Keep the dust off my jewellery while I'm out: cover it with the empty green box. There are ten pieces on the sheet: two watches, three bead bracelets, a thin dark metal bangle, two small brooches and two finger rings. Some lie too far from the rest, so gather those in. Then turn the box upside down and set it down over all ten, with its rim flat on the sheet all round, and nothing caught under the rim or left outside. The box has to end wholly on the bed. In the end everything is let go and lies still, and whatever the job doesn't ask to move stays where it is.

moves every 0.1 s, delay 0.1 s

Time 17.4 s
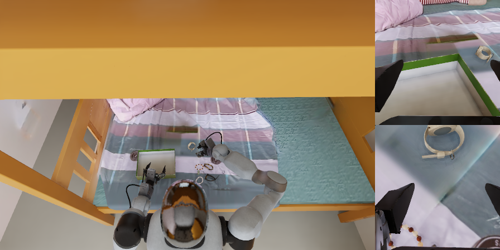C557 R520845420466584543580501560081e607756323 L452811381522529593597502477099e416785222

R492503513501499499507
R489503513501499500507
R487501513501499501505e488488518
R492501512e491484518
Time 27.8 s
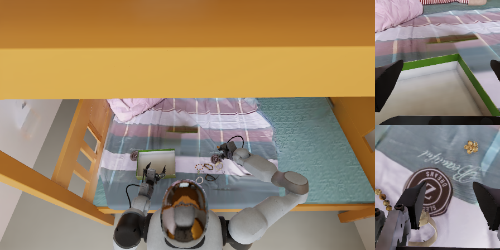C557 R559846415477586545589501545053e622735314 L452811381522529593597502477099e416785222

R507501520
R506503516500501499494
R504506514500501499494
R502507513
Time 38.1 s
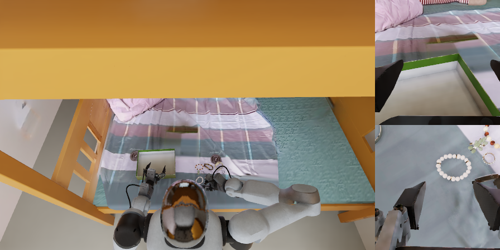C557 R524845358455583534562502579057e630733301 L452811381522529593597502477099e416785222

R467500488501489502505e492513513
R467500488501489502509e491514513
R466499490502489502508
R466498491502489502505
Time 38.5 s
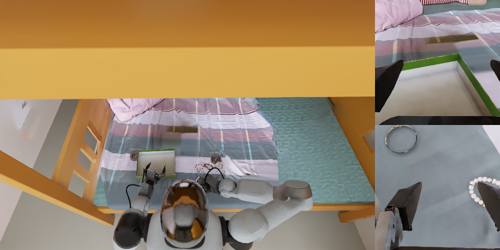C557 R510845352447581527548502588067e626737308 L452811381522529593597502477099e416785222

R467501490501489502507
R469504490501490501506
R473504492501491501505
R484503494501495501500
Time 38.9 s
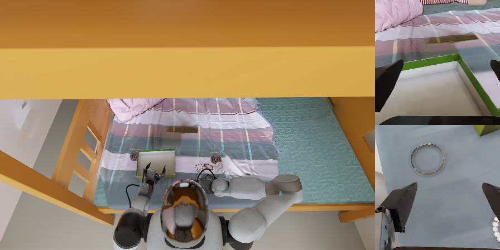C557 R496845347441579520533501594075e620741316 L452811381522529593597502477099e416785222

R490507497501497500500e494510504
R490510496
R489508498500498501500
R491507500
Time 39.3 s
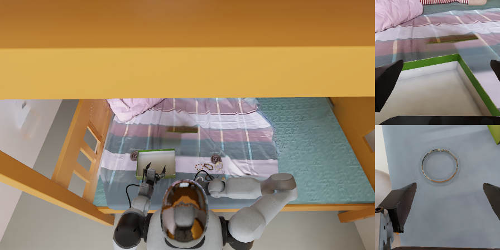C557 R491848345440578517528501596077e616745319 L452811381522529593597502477099e416785222

R494506500
R494505499500499500500
R495504500
R495504500
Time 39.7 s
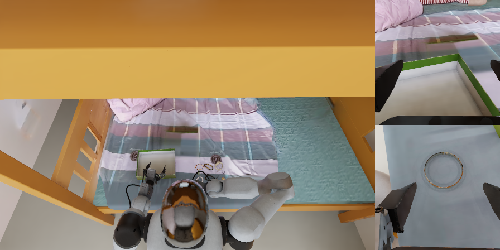C557 R488851344439578516527501596077e614748321 L452811381522529593597502477099e416785222

R495505499501499500500
R496503499
hold
hold
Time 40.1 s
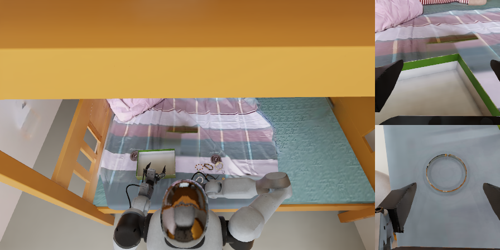C557 R486852344439578516526500597077e612749322 L452811381522529593597502477099e416785222

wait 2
R496505501
R492511501
R487517502499499500500
R485520504
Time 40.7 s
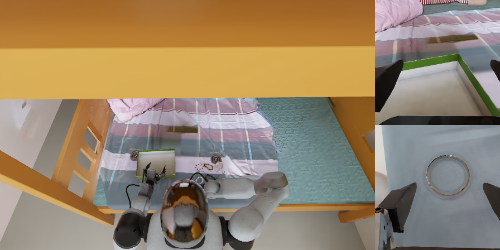C557 R484855344439578516525500597077e610751323 L452811381522529593597502477099e416785222

R489515505
R493509504
R496504504
R497502502
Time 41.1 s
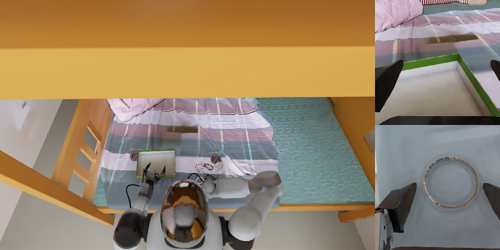C557 R480861344439578515524501597077e605755326 L452811381522529593597502477099e416785222

R498501502500501500460
R499501502500501500460
R501501499499500500460
R501502497499500500467
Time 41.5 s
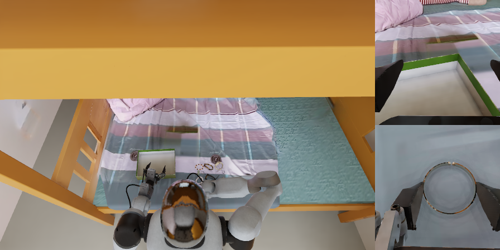C557 R479860346439577516525500597060e604756326 L452811381522529593597502477099e416785222

R502502498499500500467
R502502498499500500467
R502493498
R502484499
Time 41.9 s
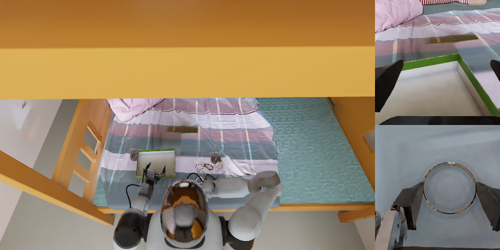C557 R479860345439577515525501597060e605755326 L452811381522529593597502477099e416785222

R499470501
R496458504
R495470504e508493496
R496486504e503500496
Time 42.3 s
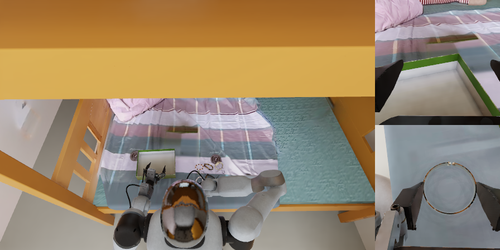C557 R480851344439578514525502597060e608751325 L452811381522529593597502477099e416785222

R498496501
R498496503
R498496503
R498496503
R498497502
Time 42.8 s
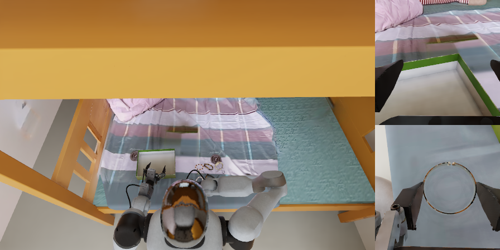C557 R480849344439578515525502597060e609751324 L452811381522529593597502477099e416785222

R499498502
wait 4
R506500502
R512500503
R524500506
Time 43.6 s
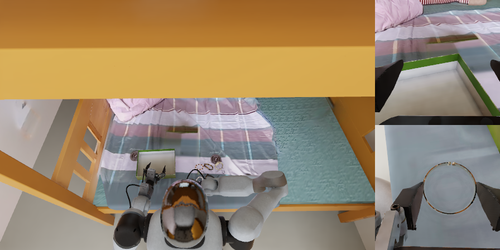C557 R481848346438577515525501597060e610750323 L452811381522529593597502477099e416785222

R532500507
R527501507
R527502507
R532501507
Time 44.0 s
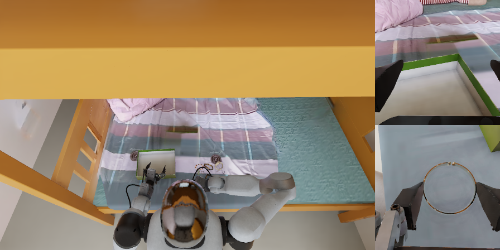C557 R491847349438577515525501597060e616745319 L452811381522529593597502477099e416785222

R538502510
R537501510
R537502509
R537502510e514493478
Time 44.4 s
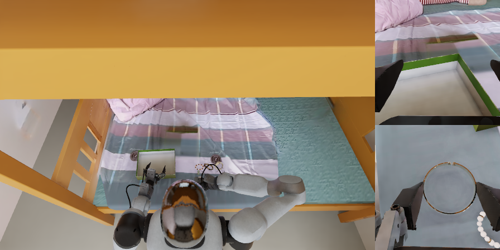C557 R505847352438577515524501597060e623739312 L452811381522529593597502477099e416785222

R537502510e512494478
R536500512
R536500512
R536500512
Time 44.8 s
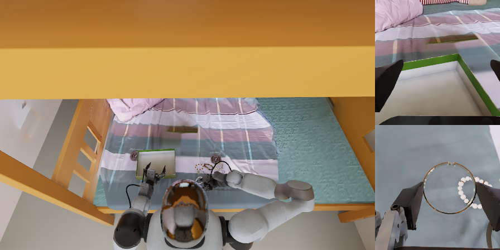C557 R519847356438577514524501597060e628735304 L452811381522529593597502477099e416785222

R537501511
R538502510
R538502510
R538502510e505499485
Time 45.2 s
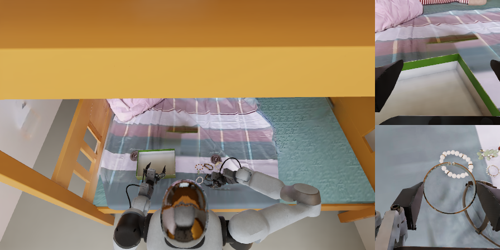C557 R533846360438577515524501597060e630732299 L452811381522529593597502477099e416785222

R538501511e504500486
R537501512
R537502512
R536502511
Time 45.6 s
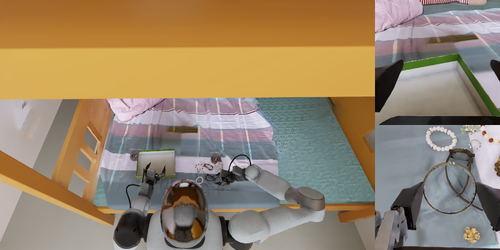C557 R547846364438577514524502597060e632731295 L452811381522529593597502477099e416785222

R533510511
R528516509
R520516504
R510517501
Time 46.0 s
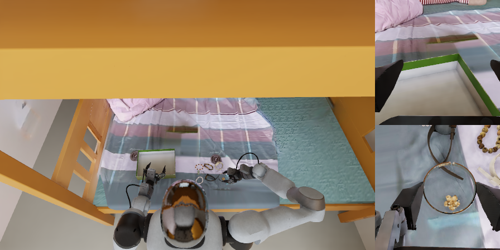C557 R559849368438577515525500597060e632732295 L452811381522529593597502477099e416785222

R504518499
R502518498
R503515498
R502512499e498509500
